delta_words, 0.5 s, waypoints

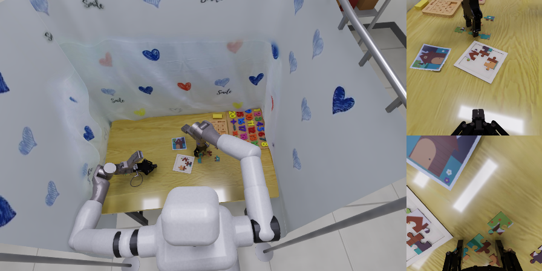R -44 1284 619, -1 100 1, 74 0 67, 50. L -300 1239 515, 79 54 29, 35 1 -94, 0. Camera 1302, -2 87 50, 100 2 0

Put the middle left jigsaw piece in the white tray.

R right 1 down 6 near 2 tipaway 0 open 1 L right 0 tipaway 0
